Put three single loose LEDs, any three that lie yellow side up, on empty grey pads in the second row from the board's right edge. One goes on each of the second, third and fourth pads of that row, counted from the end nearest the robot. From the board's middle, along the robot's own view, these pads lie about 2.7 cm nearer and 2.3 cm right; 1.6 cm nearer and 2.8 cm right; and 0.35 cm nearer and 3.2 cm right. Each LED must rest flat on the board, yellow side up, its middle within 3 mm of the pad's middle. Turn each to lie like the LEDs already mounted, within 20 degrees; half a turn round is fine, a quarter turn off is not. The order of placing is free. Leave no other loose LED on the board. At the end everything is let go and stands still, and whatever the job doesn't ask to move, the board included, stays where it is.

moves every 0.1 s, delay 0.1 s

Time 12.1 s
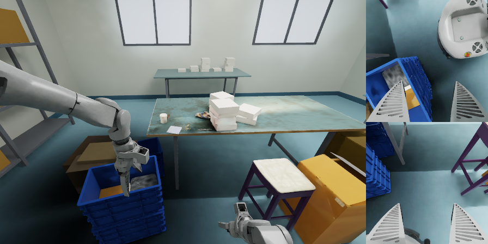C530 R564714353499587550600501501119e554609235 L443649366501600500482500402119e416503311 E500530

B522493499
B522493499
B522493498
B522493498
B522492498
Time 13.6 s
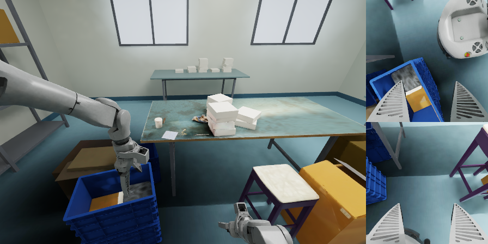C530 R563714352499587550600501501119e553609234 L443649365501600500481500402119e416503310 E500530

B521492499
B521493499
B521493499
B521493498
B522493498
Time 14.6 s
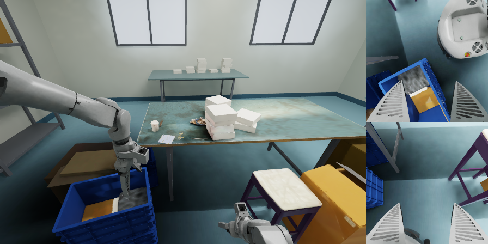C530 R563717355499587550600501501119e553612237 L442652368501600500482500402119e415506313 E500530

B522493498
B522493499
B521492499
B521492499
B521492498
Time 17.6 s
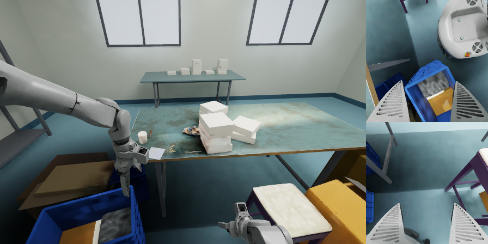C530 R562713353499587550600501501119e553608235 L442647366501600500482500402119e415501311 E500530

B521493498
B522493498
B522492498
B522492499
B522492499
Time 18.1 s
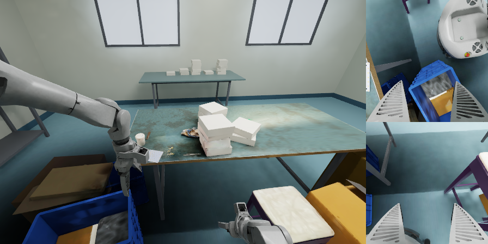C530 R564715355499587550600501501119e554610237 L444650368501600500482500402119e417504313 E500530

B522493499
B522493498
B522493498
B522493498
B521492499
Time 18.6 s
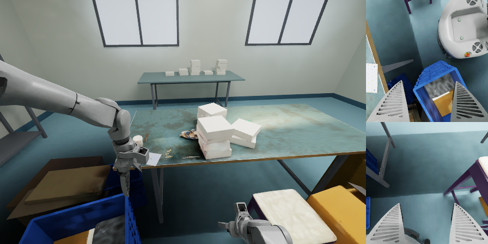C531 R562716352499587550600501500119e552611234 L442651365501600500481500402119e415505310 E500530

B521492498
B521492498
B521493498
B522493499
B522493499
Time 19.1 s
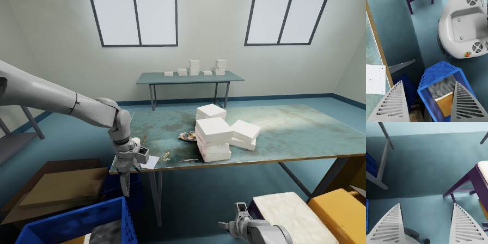C530 R564714352499587550600501501119e555609234 L444649364501600500482500402119e417503309 E500530

B522493499
B522492498
B522492498
B522492499
B522493498
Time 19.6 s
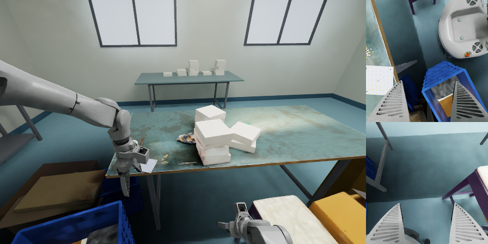C529 R562711354499587550600501500119e552606236 L442645368501600500481500402119e414499313 E500530

B522493498
B522493498
B521493499
B521492499
B521492499
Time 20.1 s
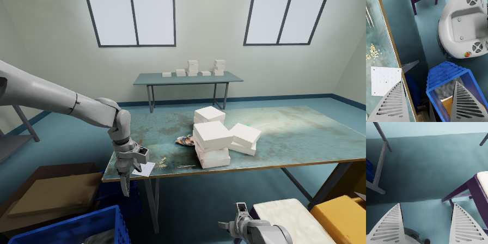C530 R565713352499587550600501501119e555608234 L445648365501600500482500402119e418502310 E500530

B522492498
B522493498
B522493498
B522493499
B522493499
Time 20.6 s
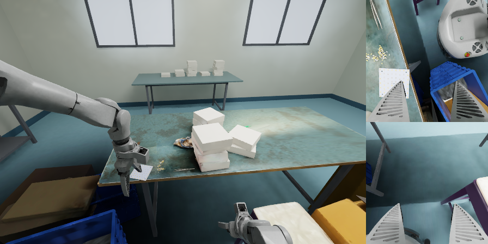C531 R561714350499587550600501501119e552609232 L441649362501600500482500402119e414503307 E500530

B522492498
B522492498
B522492498
B522493499
B522493499
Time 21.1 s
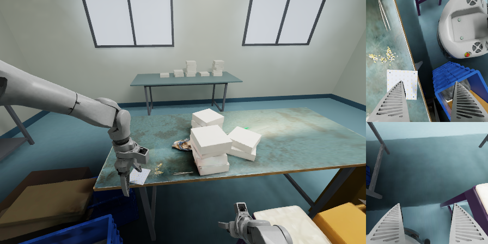C530 R563715353499587550600501501119e553610235 L443649366501600500482500402119e416503311 E500530

B521493499
B521493498
B521493498
B522492498
B522492499
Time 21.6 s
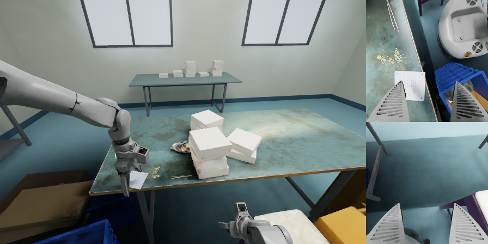C530 R561715354499587550600501501119e551610236 L440650366501600500482500402119e413504311 E500530

B522492499
B522493498
B522493498
B522493498
B522493499
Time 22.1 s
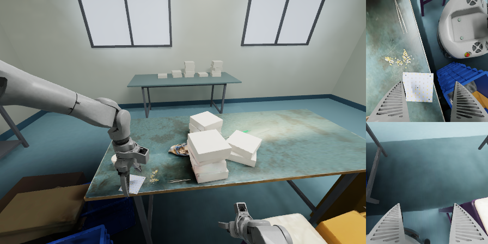C530 R563715347499587550600501501119e553610230 L442650361501600500482500402119e415504306 E500530

B522493499
B522492498
B521492498
B521492498
B521493499
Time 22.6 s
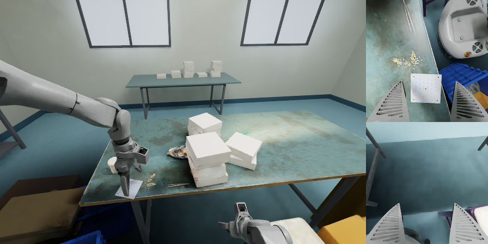C531 R562716352499587550600501501119e552611234 L441651365501600500482500402119e414505310 E500530

B522493499
B517494499
B512496499
B508497499
B505498500
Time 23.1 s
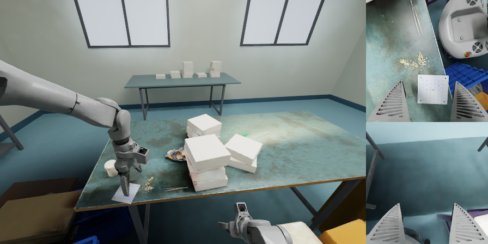C531 R563716349499587550600501501119e553611231 L442650361501600500482500402119e416504306 E500530

hold
hold
hold
hold
L501501500500495501460
L502502501500490501460
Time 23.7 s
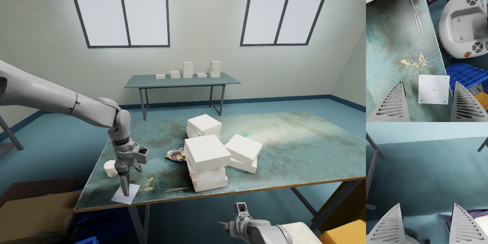C531 R564716353499587550600501500119e553611235 L443651367500600500484500401098e416506312 E500530

L503504501499486500460
L504506501499484500460
L504509503500483501460
L504511503500483501468
L503511502499484500483
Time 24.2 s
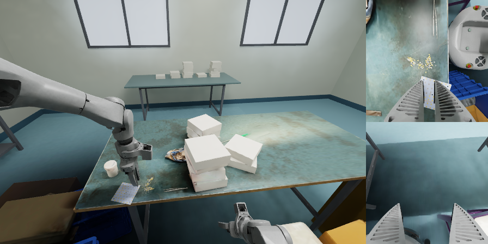C531 R564716353499587550600501500119e553611235 L447653369500600501512501401010e419508314 E500530

L503510501499486500500
L503509501500489501500
L502509500500491501500
L502508500499491500500
L502508500499491500500
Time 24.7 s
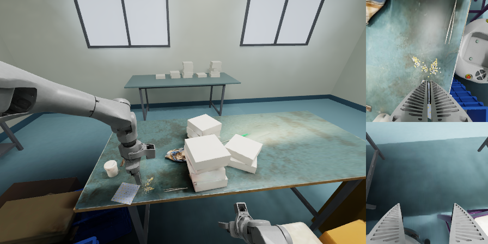C531 R564716353499587550600501500119e553611235 L449657370501600500532500405004e421513317 E500530

L502507500500492501500
L501505499499495501500
L500505499499496500500
L501505499499495500500
L501505499500494500500
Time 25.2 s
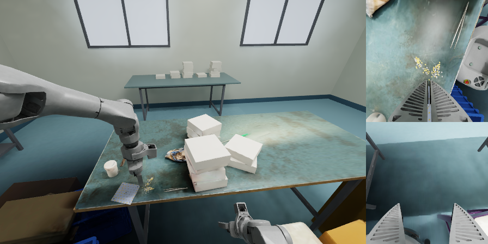C531 R564716353499587550600501500119e553611235 L450659371500600500541500409004e422516318 E500530

L501505499500494500500
L500505498499495500500
L500505499499495500500
L501504499500496500500
L499503498
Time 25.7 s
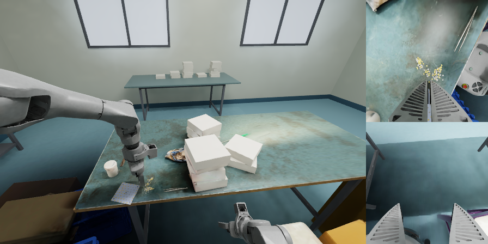C531 R564716353499587550600501500119e553611235 L451661371500600501549500413004e423518319 E500530

L499503498499498500500
L501503498499497500500
L501503498
L500504498500498501500
L500504499500497500500
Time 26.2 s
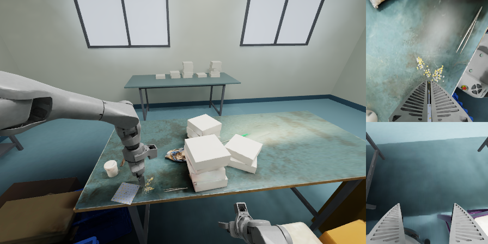C531 R564716353499587550600501500119e553611235 L451662371500600501552501415004e423519319 E500530

L500504499499497500500
L499503499499497500500
L501503498500497500500
L500504499500497500500
L499504497e504500502
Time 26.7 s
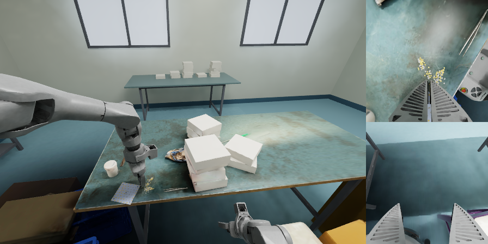C531 R564716353499587550600501500119e553611235 L451663372500600501556500417004e423520319 E500530

L499502498e504499502
L502498503
L502499502
hold
hold
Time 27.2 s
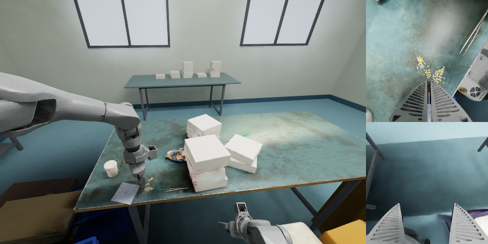C531 R564716353499587550600501500119e553611235 L451663371500600500557500418004e424520320 E500530

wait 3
L500501500
L499502501
L499502501
L499503499
L499503498
L499503498
L499503498
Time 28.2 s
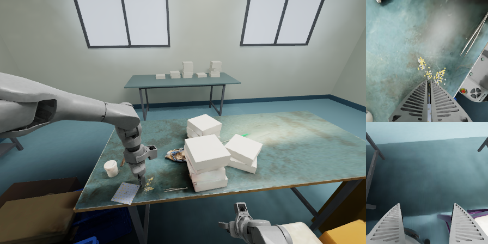C531 R564716353499587550600501500119e553611235 L451664372501600501557500418004e424520320 E500530

L499503499
L499502499
L499502499
L499502498
L499502498
L499502499
L499502499
L499502499
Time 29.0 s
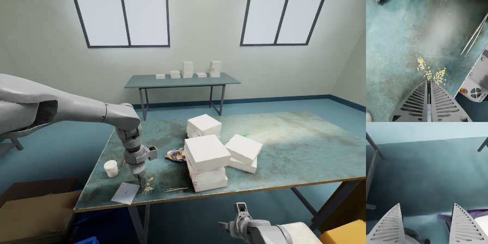C531 R564716353499587550600501500119e553611235 L451665371500600500557500418004e425521320 E500530

hold
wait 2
Le504498501
Le504498501
hold
hold
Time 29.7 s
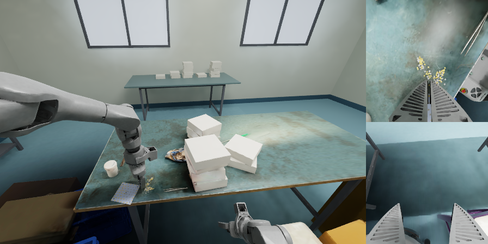C531 R564716353499587550600501500119e553611235 L451665371500600500556500417004e425520320 E500530

hold
hold
hold
L500501500500499500496
hold
hold
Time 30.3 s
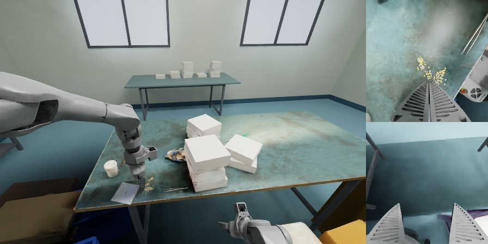C531 R564716353499587550600501500119e553611235 L451665371500600500557500418000e425520320 E500530

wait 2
L500501500500500500509
L500499500
L500498500
L500496500
L501494500
L500493498500505500500
L499493497500510500500
L496494496500515500500
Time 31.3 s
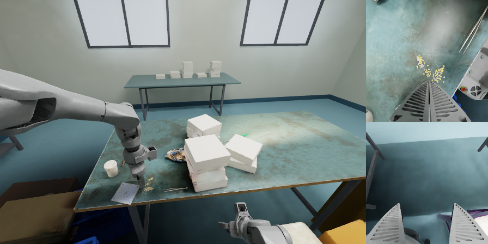C531 R564716353499587550600501500119e553611235 L450663370500600500552500414000e424518319 E500530

L495494494500517499500
L495495493500517499500
L495495493501515499500
L497496494501511499500
L497497494500510499500
